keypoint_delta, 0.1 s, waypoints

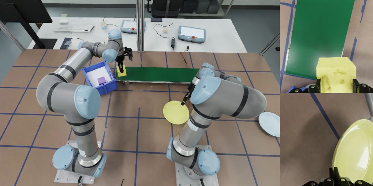R 314 961 492, -43 76 -48, -50 -65 -57, 4. L -145 845 726, 1 100 1, 19 0 -98, 50. Camera 1028, -1 85 52, 100 1 0

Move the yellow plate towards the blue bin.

R498499500500499499505505503 L590540440489500539511500461
